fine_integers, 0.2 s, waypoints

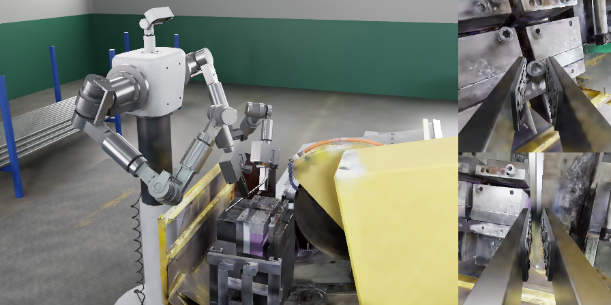R 466 -190 147, 28 16 -95, 15 -98 -12, 8. L 475 18 81, 11 -51 -85, -24 -85 47, 14. Camera 958 -1669 868, -33 88 -34, 94 35 0
46588,-18993,14694,-29597,-1919,-4480,758,47521,1771,8114,25976,-2825,2345,1441

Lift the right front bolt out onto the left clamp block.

46257,-16922,12662,-29443,5979,-953,0,47611,3357,7951,25423,4382,39,0
